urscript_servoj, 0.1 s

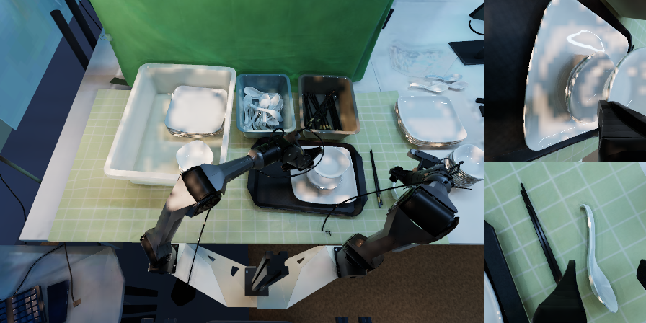R joints -48 90 -47 23 31 -39, 256 -520 74, 38 -18 -91, -43 -90 -1, 69. L joints -56 122 -103 -14 39 -62, 294 -184 115, 21 -58 -79, 18 -77 61, 4. Camera -136 46 925, 47 1 -88, 2 -100 0
servoj([-0.8366, 1.5670, -0.8213, 0.3963, 0.5402, -0.6843]) # right
rq_move(78) # right
servoj([-0.9719, 2.1260, -1.7960, -0.2425, 0.6805, -1.0820]) # left
rq_move(245) # left

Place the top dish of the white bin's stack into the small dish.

rq_move(76) # right
servoj([-1.0149, 2.1807, -1.7612, -0.0760, 0.6092, -1.0894]) # left
rq_move(255) # left
